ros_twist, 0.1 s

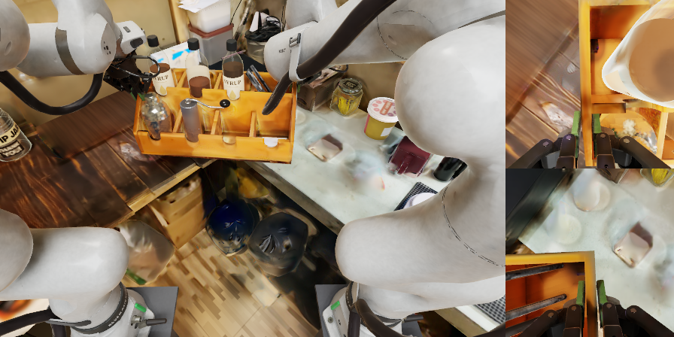R 556 -166 197, 39 -4 -92, -10 -99 0, 12. L 521 292 193, 33 -3 -94, -10 -100 0, 12. Camera -202 -32 683, 66 -1 -75, -1 -100 0

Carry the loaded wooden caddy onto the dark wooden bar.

right_twist: {linear: {x: 0.056, y: 0.108, z: -0.003}, angular: {x: 0.02, y: 0.01, z: 0.28}}
right_gripper: {position: 0.000}
left_twist: {linear: {x: -0.082, y: 0.091, z: 0.009}, angular: {x: 0.02, y: 0.01, z: 0.29}}
left_gripper: {position: 0.000}
